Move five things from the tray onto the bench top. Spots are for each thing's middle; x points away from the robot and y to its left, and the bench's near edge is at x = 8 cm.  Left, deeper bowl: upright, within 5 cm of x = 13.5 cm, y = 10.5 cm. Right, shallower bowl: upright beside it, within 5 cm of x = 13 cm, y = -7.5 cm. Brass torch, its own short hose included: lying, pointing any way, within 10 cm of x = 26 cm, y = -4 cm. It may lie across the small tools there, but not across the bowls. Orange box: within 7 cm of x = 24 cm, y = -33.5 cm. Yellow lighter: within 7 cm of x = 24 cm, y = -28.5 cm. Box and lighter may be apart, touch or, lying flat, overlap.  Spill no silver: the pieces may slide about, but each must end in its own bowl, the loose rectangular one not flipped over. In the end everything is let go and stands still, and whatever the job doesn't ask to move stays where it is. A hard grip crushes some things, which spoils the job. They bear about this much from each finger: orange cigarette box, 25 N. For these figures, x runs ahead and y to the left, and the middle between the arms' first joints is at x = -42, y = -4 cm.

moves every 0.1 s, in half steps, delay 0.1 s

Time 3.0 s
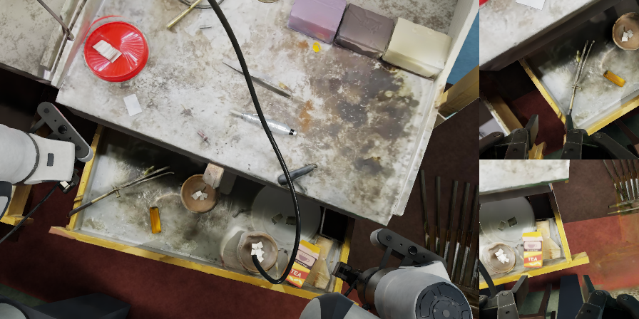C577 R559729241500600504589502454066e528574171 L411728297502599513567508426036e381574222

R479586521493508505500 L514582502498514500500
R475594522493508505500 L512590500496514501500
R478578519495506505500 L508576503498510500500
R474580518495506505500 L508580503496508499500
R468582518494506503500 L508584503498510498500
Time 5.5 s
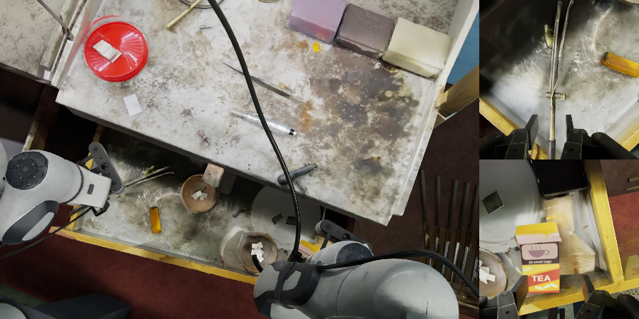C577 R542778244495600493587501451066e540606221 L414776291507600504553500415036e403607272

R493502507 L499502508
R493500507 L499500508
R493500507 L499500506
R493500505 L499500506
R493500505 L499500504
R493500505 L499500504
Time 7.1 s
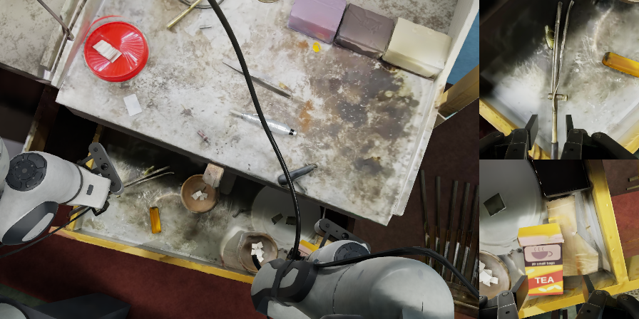C577 R541778245495600494586501450066e539606222 L414776292507600505551501414036e404608273

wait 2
R484512504498500500500 L500516498
R469524508 L499532496
R469524508 L499534496
R475534507 L500540498
R487538506498500500500 L500540502
R495538505 L501538504
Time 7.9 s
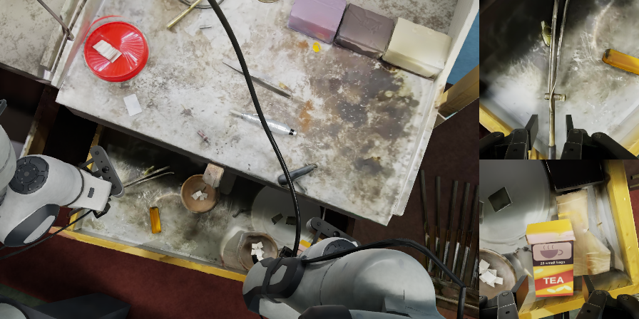C577 R537781246496600493586500450066e537609225 L414780291508600505550500414036e405612275

R499536504 L501532504
R501530504 L501528504
R501522504 L501520504
R501518504 L501518504
R501518504 L501516504
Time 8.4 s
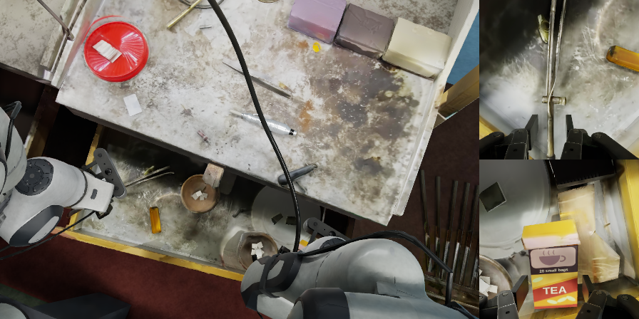C577 R536787246495600492586500449066e537615228 L414785291508600504550500413036e407617278

R500518502 L501518504
R500516502 L500516502
R500512502 L500512502
R500508502 L500508502
R501502504 L501504504
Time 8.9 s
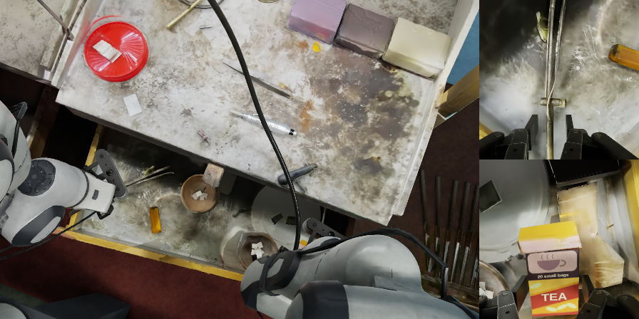C577 R536790246496600492586500449066e538617229 L414788291508600504550500413036e407620279

L501502504
hold
hold
hold
hold
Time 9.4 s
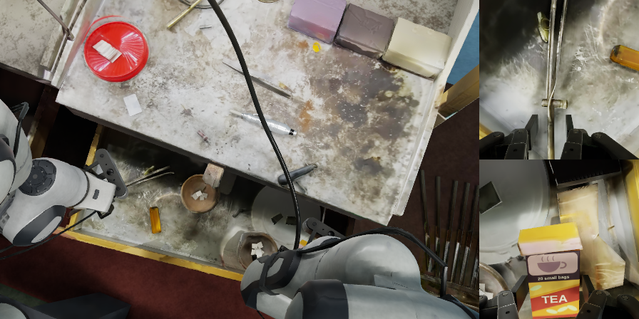C577 R537790246496600492586500449066e538618230 L414788291508600505550500413036e408620279

hold
hold
hold
hold
hold
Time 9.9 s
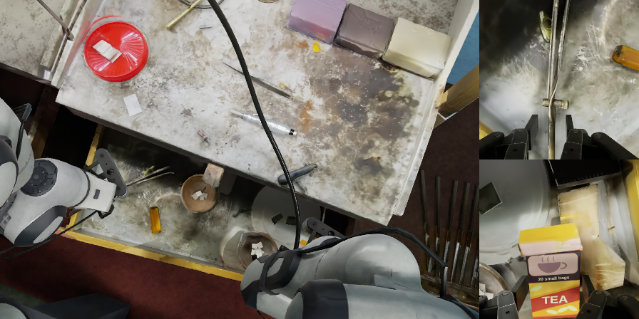C577 R537790246496600492586500449066e538618230 L414788292507600505551501414036e408620278

R500500498498500502488 L502500498498500498464
R500500498498500502488 L502500498498500498464
R500500498498500502488 L502500498498500498466
L500500500498500500483
L500500500498500500492
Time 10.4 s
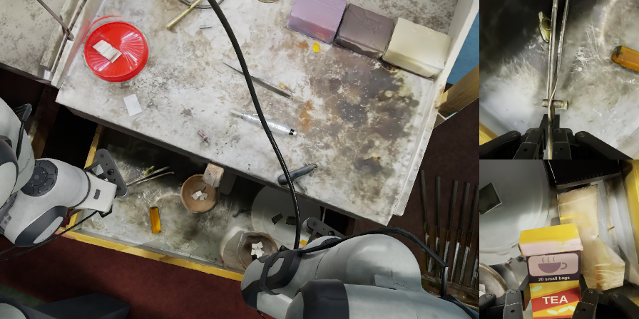C577 R537790246496600492586500449054e538618230 L414788291507600505551501414008e408620278

L500500500498500500492
L500500500498500500492
hold
hold
hold
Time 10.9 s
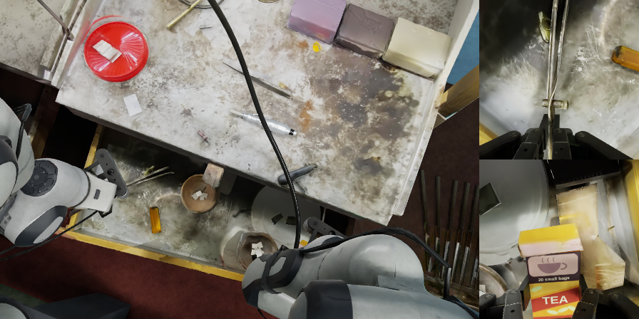C577 R537790246495600492586500448054e538618229 L414788291507600505551501414008e408620278

hold
R500478498 L500480500
R500458498 L500460500
R517420494502498500500 L501422494499504504492
R533386487506498501500 L502384488499510506492
R542378480506498501500 L502370482501514510492
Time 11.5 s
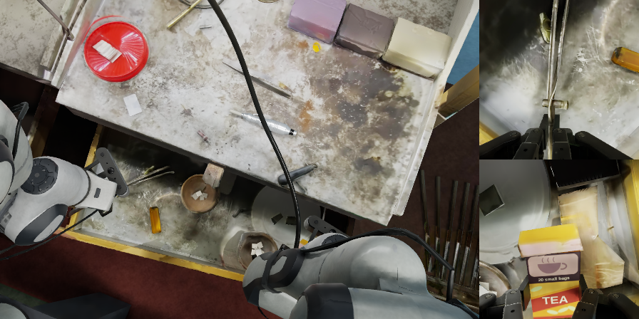C577 R537787247494599491586501449054e539615228 L414786292507600504551500414008e408618277

R545382474506498501500 L502366471501518510492
R529414476 L498394468501516508492
R513444480 L492426471501512506492
R500470484 L487454478501508504492
R492484489 L484470484501506504492
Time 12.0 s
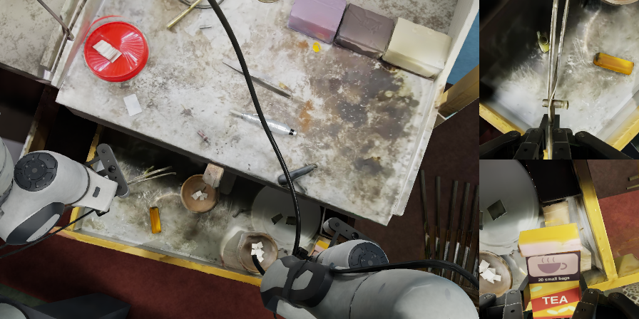C577 R544773245493600494586503448054e542602217 L417772290503600504546502411008e407603267

R493488493 L484476490
R497488494 L489476491
R499488496 L491476491
R499488496 L491476493
R499488496 L491476493
R499488496 L489476493
R499488496 L489476493
R501488496 L489476493
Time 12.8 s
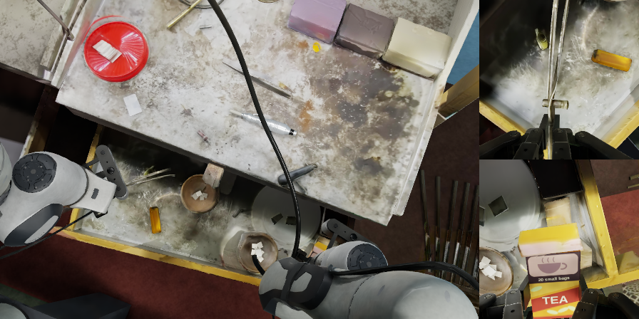C577 R543772245493600494586503449054e542601217 L416772290503600504545502411008e407602266

R502488498 L491476493
R502490500 L491476493
R502492502 L493476493
R502494502 L495476493
R502496502 L495476495
